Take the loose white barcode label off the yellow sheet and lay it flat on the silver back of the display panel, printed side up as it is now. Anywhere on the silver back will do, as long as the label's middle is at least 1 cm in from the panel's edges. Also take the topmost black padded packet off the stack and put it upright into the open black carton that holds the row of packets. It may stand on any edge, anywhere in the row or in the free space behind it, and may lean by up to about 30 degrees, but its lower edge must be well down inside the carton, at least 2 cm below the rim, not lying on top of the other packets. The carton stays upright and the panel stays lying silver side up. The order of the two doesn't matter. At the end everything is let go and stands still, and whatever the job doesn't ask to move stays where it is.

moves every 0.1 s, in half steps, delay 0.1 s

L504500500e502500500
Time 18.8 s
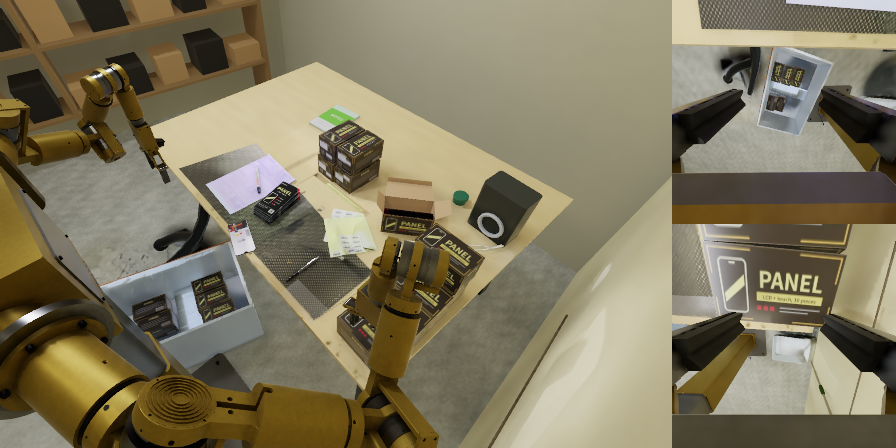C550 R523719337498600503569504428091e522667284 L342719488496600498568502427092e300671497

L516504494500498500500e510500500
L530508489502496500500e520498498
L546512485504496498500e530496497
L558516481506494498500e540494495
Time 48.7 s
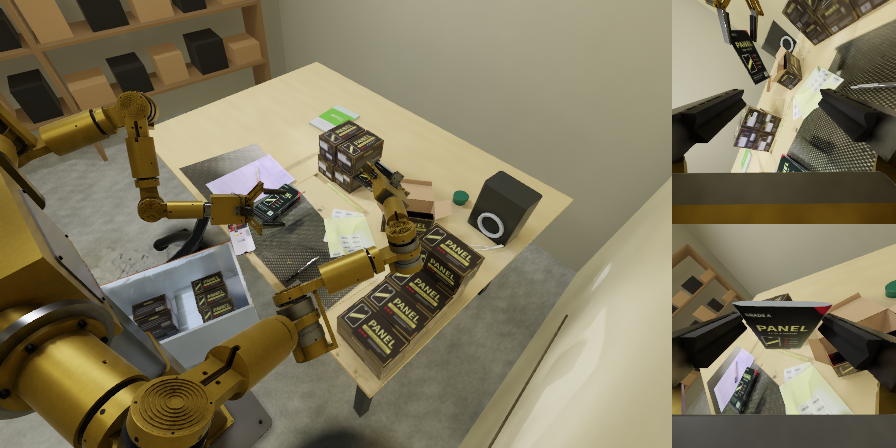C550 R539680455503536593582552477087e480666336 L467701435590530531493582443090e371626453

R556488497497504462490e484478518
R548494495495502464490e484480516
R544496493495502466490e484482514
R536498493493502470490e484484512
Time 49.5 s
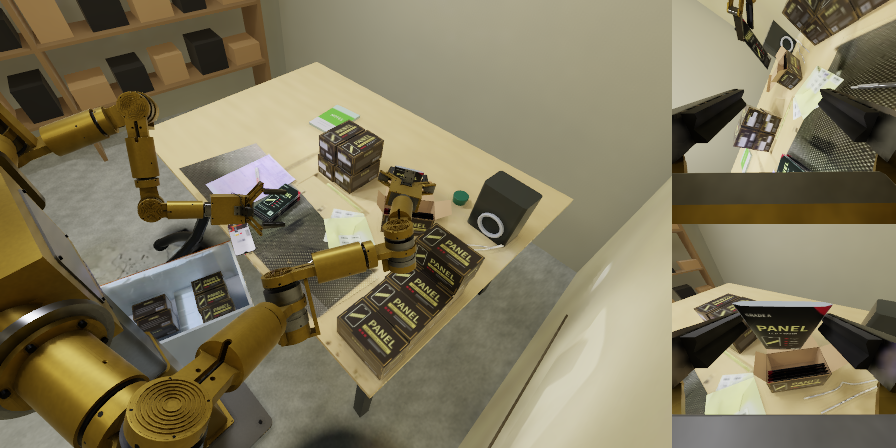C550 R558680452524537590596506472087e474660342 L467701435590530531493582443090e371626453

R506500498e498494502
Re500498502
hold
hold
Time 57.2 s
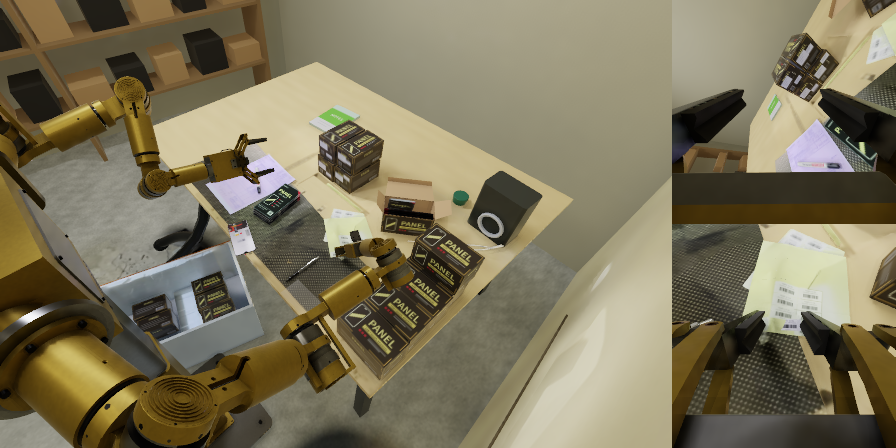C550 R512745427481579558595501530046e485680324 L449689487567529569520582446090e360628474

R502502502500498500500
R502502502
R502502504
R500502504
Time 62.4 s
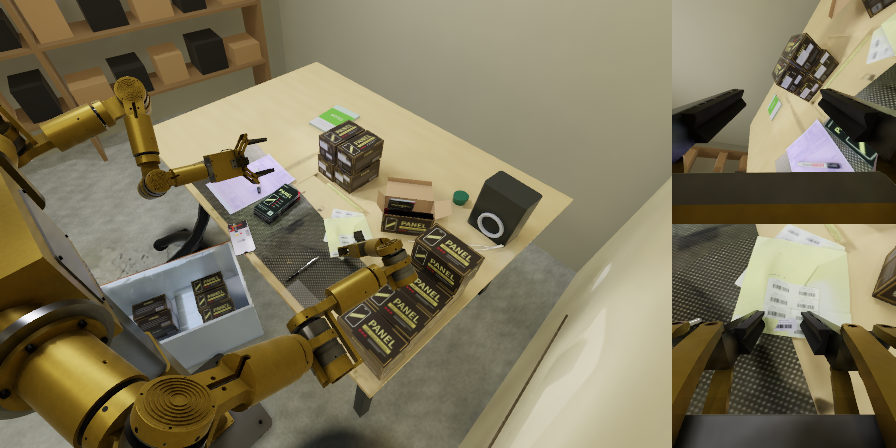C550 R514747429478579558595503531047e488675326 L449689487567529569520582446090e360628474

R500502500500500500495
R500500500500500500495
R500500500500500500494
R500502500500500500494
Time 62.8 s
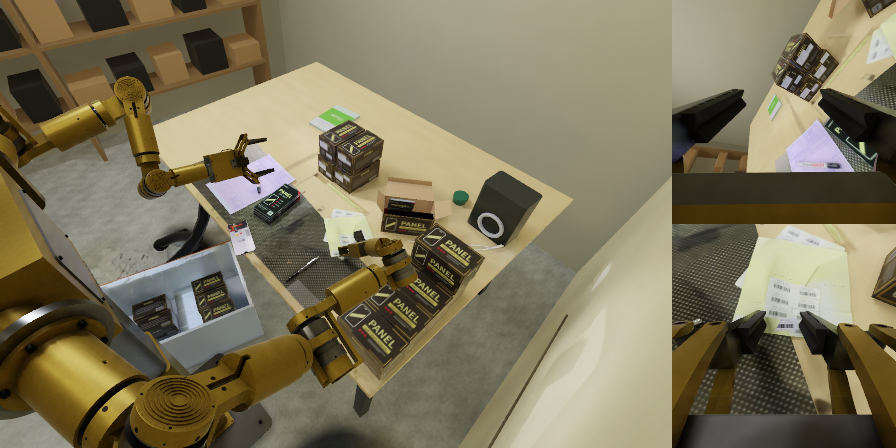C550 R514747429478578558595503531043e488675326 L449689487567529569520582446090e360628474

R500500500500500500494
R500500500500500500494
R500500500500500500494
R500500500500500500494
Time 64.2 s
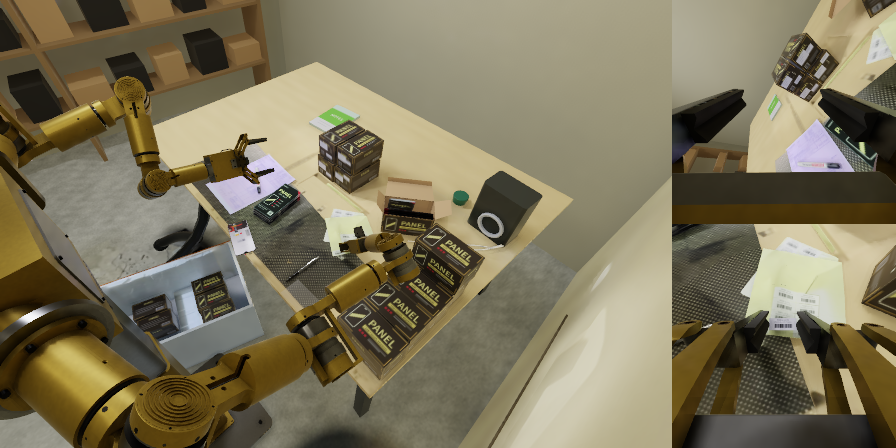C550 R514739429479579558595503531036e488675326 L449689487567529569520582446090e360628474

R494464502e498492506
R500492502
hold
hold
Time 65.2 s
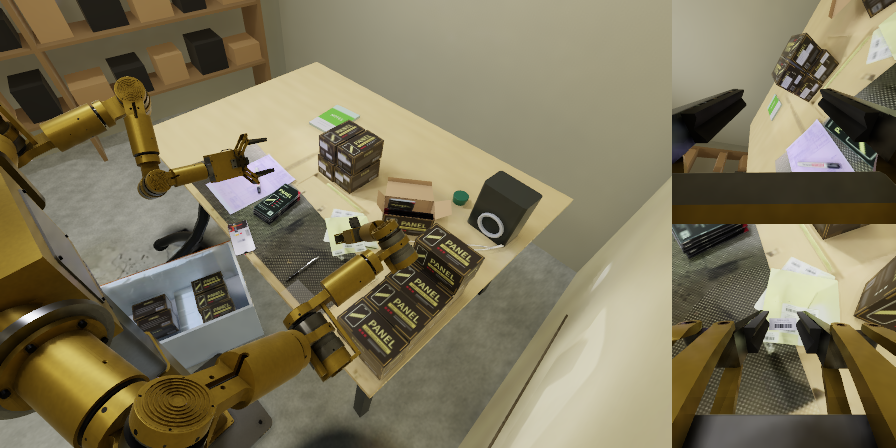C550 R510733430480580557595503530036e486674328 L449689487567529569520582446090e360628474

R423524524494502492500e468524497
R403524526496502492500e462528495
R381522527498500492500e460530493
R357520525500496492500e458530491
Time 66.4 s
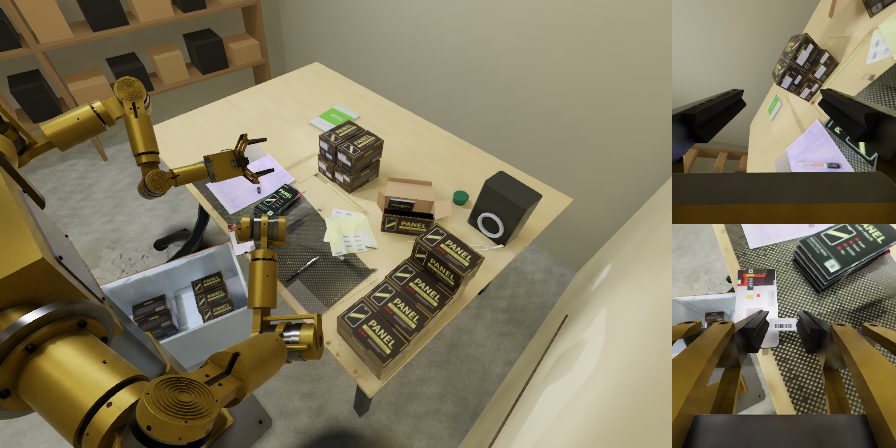C550 R428741437480580557594500533036e466688322 L449689487567529569520582446090e360628474

R476502493e496502498
R492500498
hold
hold
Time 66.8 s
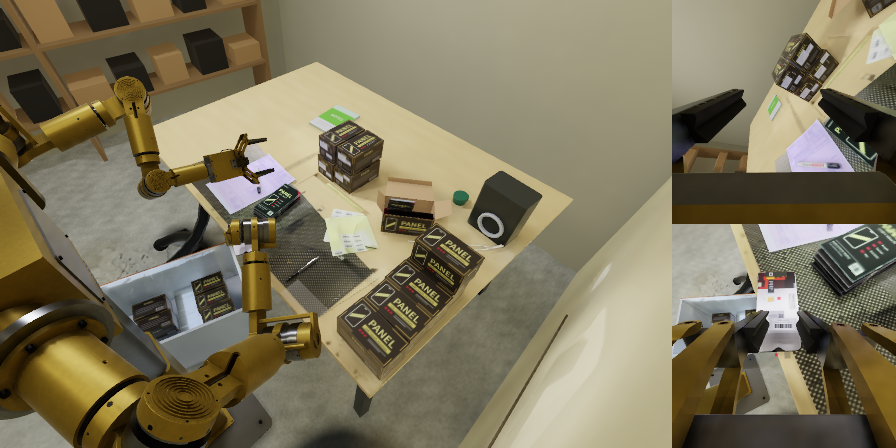C550 R422741435478579557594501534036e465689322 L449689487567529569520582446090e360628474

hold
R502502500
R502504498
R502506498
R500506498
R500506498
R502506498
R502504498
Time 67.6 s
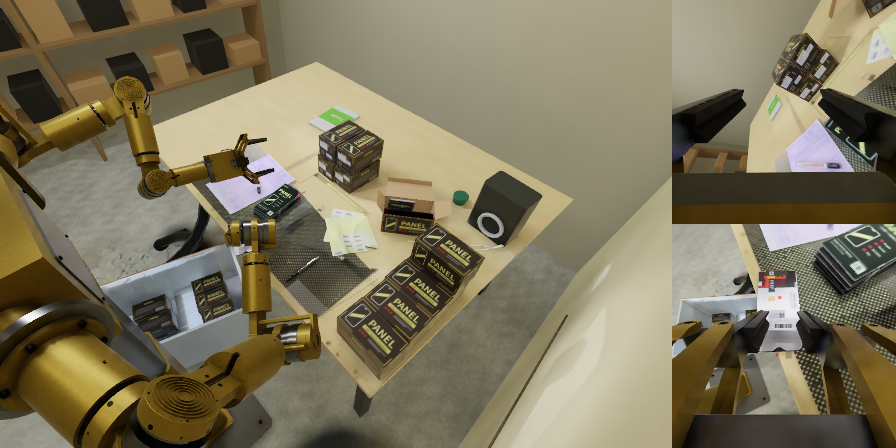C550 R422742435478579558594501534036e465690321 L449689487567529569520582446090e360628474

R502504496
R500506498
R500506498
R500504498
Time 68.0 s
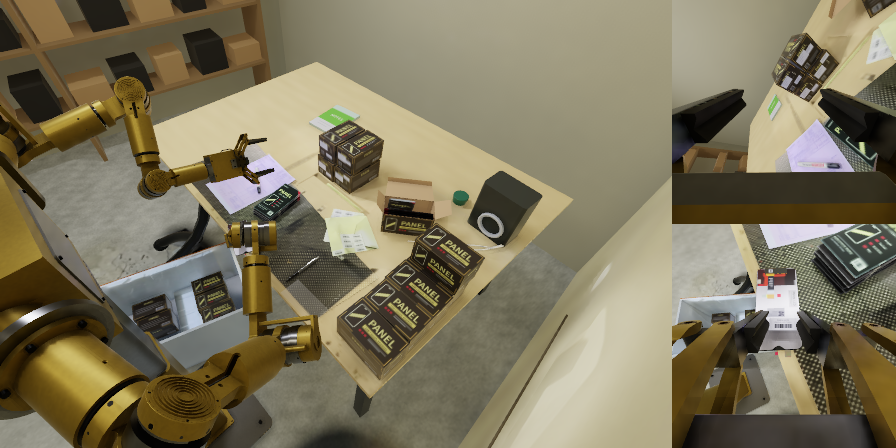C550 R422743435478579558594501534036e465690320 L449689487567529569520582446090e360628474

R500504500
R500506500
R500506500
hold
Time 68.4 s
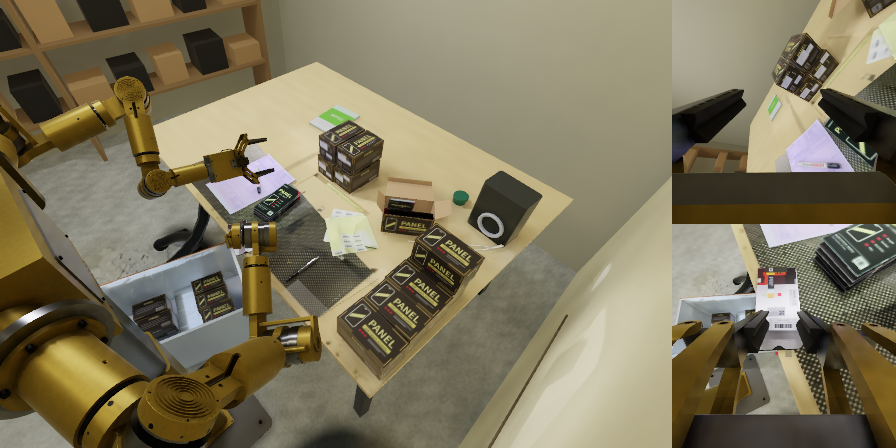C550 R422743435478579558594501534036e465691320 L449689487567529569520582446090e360628474

hold
hold
hold
R500500500500500500514
R500500500500500500514
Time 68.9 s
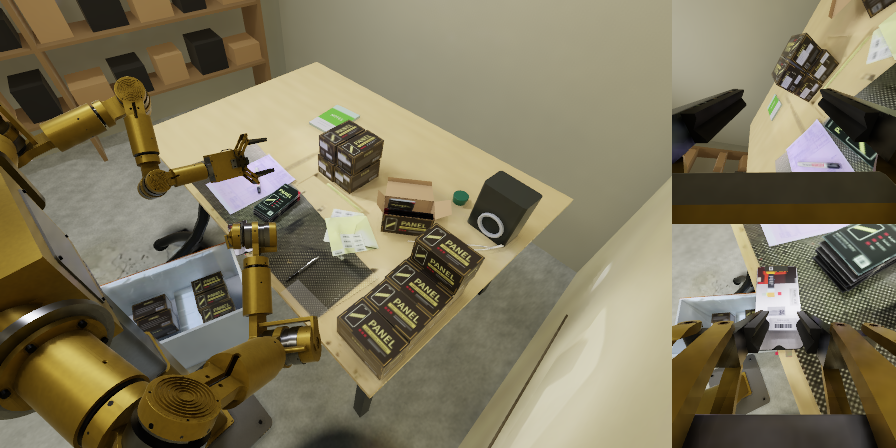C550 R422744434478579558594501534038e465691320 L449689487567529569520582446090e360628474

R500498500500500500516
R500498500500500500508
R502486500500500500511
R500474500500500500508
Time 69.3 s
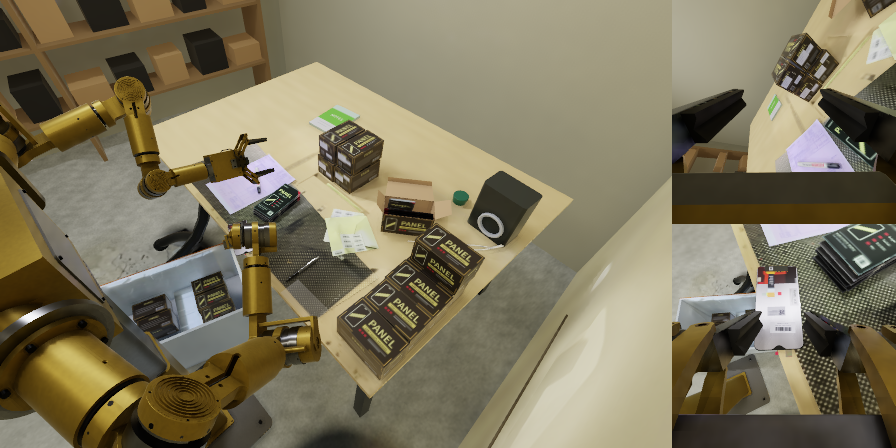C550 R422744434478579558594501534055e465691320 L449689487567529569520582446090e360628474

R500478500500500500505
R500476502500500500510
R500472502500500500509
R500468502502500500507
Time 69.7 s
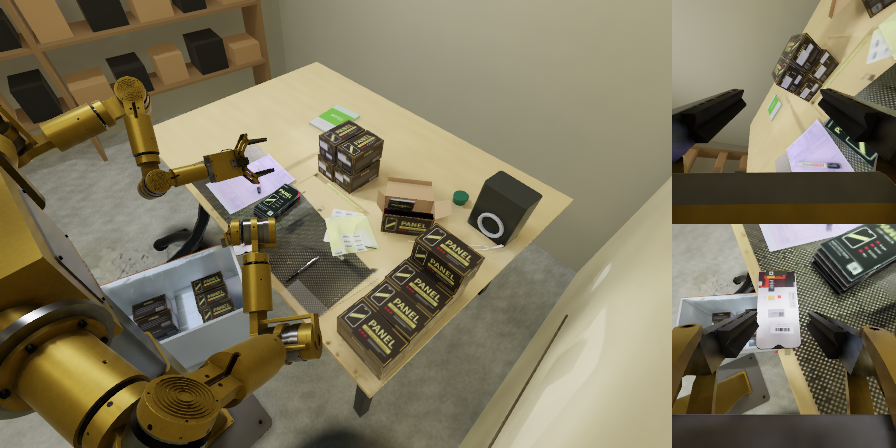C550 R423740434479579557594501534065e465689321 L449689487567529569520582446090e360628474

R500468502
R500470502
R500472502
R500484502
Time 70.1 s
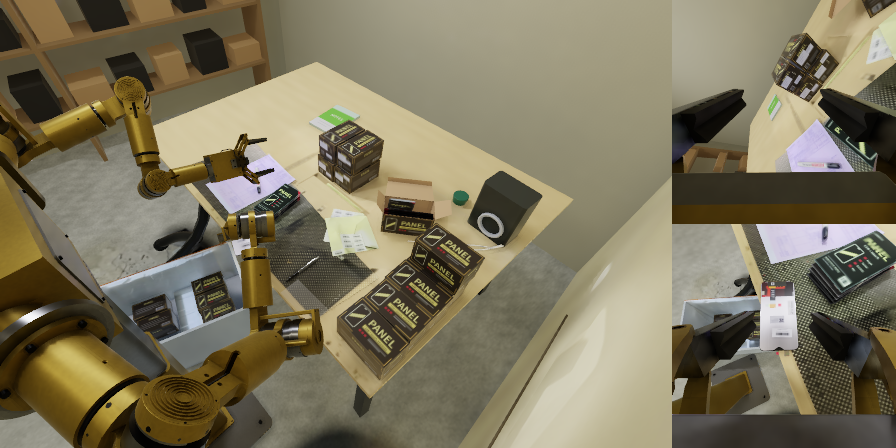C550 R423734434479579558594501534069e466687323 L449689487567529569520582446090e360628474

R500494502
hold
hold
hold
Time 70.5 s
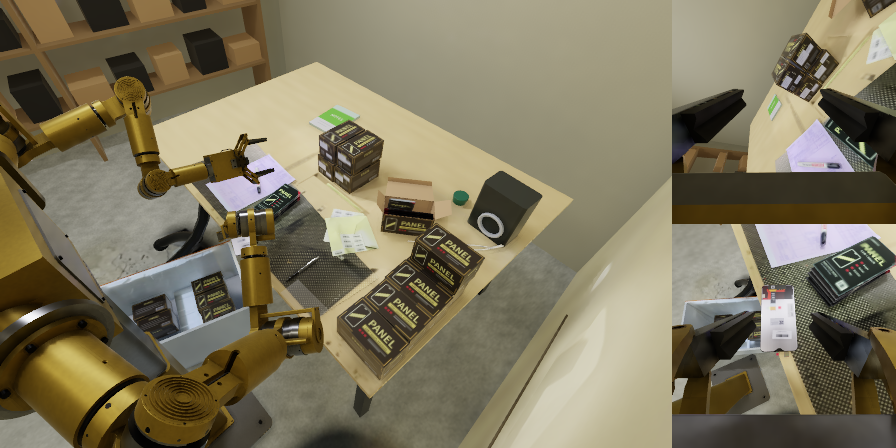C550 R423732434479579558594501534069e466687324 L449689487567529569520582446090e360628474

hold
hold
hold
hold
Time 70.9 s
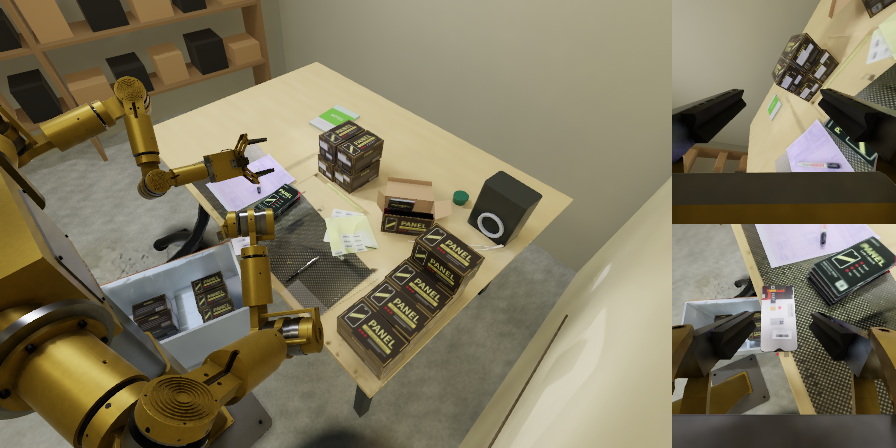C550 R423732434479579558594501534069e466687324 L449689487567529569520582446090e360628474

hold
hold
hold
hold
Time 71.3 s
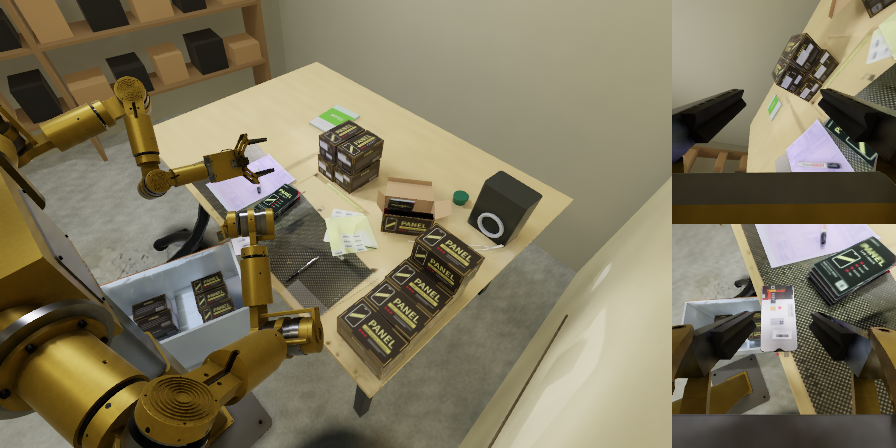C550 R423732434479579558594501534069e466687324 L449689487567529569520582446090e360628474

hold
hold
hold
hold
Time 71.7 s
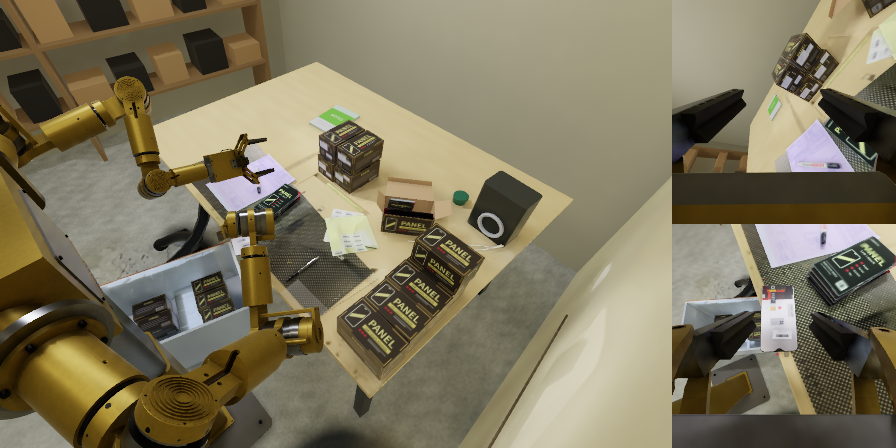C550 R423732434479579558594501534069e466687324 L449689487567529569520582446090e360628474

done
